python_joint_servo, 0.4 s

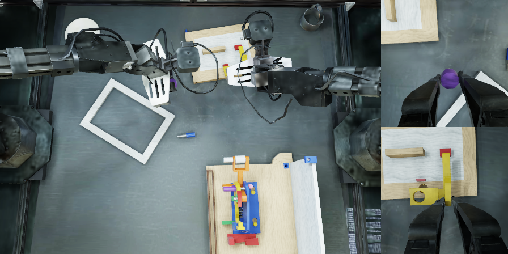R joints -19 5 34 -41 41 92, 198 -142 66, 49 10 -86, 16 -99 -3, 8. L joints 21 10 22 -6 36 15, 151 54 79, 7 -38 -92, -98 -18 -1, 22. Camera -122 3 857, 20 0 -98, 1 -100 0
right.servo_j([-0.323, 0.085, 0.602, -0.708, 0.723, 1.614])
right.gripper.move(0.008)
left.servo_j([0.369, 0.180, 0.379, -0.105, 0.622, 0.258])
left.gripper.move(0.022)

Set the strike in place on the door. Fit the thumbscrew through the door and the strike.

right.servo_j([-0.315, 0.090, 0.616, -0.727, 0.706, 1.627])
right.gripper.move(0.001)
left.servo_j([0.430, 0.328, 0.148, -0.046, 0.596, 0.086])
left.gripper.move(0.016)
